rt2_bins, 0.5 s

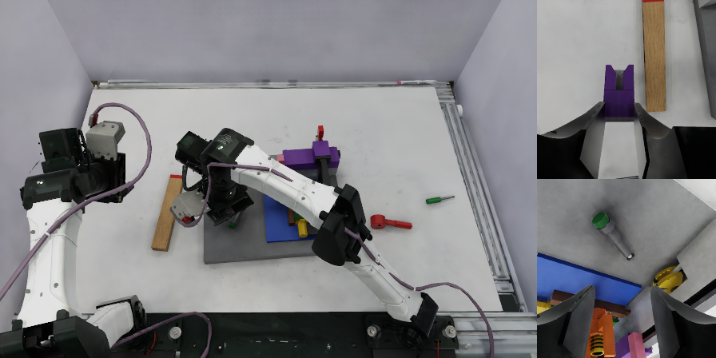R 277 91 126, 5 13 -99, 81 58 12, 53. L 269 338 202, 64 -10 -77, -17 -99 -1, 28. Camera -168 9 954, 52 0 -86, -1 -100 0

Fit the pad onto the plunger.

0 119 134 120 120 135 180 100 128 128 128 128 128 128 255
